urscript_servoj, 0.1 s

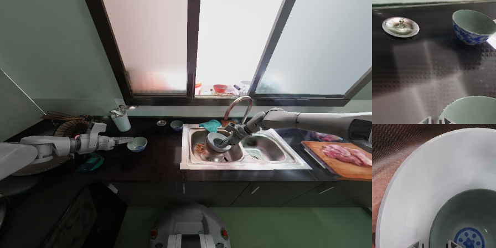R joints 30 -64 -106 -88 53 -27 34, 576 -243 -4, 25 41 -88, 86 -52 0, 18. L joints 87 60 -37 -109 -57 40 -35, 506 367 137, 67 -48 -57, -46 -87 20, 4. Base. Camera 54 25 615, 78 0 -62, 0 -100 0
servoj([0.5150, -1.1175, -1.8504, -1.5377, 0.9274, -0.4744, 0.5873]) # right
rq_move(218) # right
servoj([1.5142, 1.0524, -0.6390, -1.9067, -1.0007, 0.6973, -0.6065]) # left
rq_move(246) # left
set_base([0.000, 0.000, 0.0000])

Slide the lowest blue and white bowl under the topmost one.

servoj([0.5048, -1.1049, -1.8504, -1.5250, 0.9297, -0.4676, 0.5810]) # right
rq_move(214) # right
rq_move(255) # left
